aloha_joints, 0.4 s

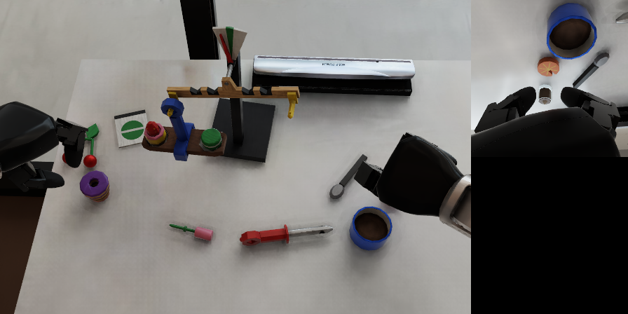R joints -38 -73 62 12 -61 -9 -36, 324 -226 65, 47 -15 -87, 29 96 0, 31, tips -13 58 126, -14 97 123, -48 37 56. L joints -51 60 -57 52 17 -43 10, 351 223 76, -12 -33 -94, 76 -64 13, 18, tips 21 73 121, 24 97 125, 51 42 48. Camera -3 -26 708, 50 2 -87, -2 -100 -4
[-0.897, 1.044, -0.994, 0.905, 0.302, -0.750, 0.168, 0.19, 0.021, 0.073, 0.121, 0.024, 0.097, 0.125, 0.051, 0.042, 0.048, -0.668, -1.266, 1.081, 0.208, -1.067, -0.155, -0.636, 0.32, -0.013, 0.058, 0.126, -0.014, 0.097, 0.123, -0.048, 0.037, 0.056]

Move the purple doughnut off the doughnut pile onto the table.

[-0.899, 0.997, -0.972, 0.856, 0.134, -0.596, -0.059, 0.26, 0.021, 0.073, 0.120, 0.024, 0.097, 0.125, 0.051, 0.043, 0.048, -0.668, -1.266, 1.081, 0.208, -1.067, -0.155, -0.636, 0.38, -0.013, 0.058, 0.126, -0.014, 0.097, 0.123, -0.048, 0.037, 0.056]
